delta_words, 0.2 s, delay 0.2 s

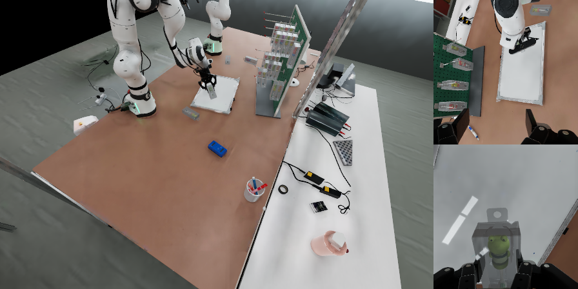R 2 790 1101, 36 90 -23, 92 -31 22, 46. L -137 378 1471, 46 76 -46, -81 57 13, 75. Camera 876, 4 80 60, 100 -6 0

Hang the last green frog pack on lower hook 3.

R right 41 up 21 away 18 tipaway 12 cw 14 tipright 12 close 41 L right 0 open 1
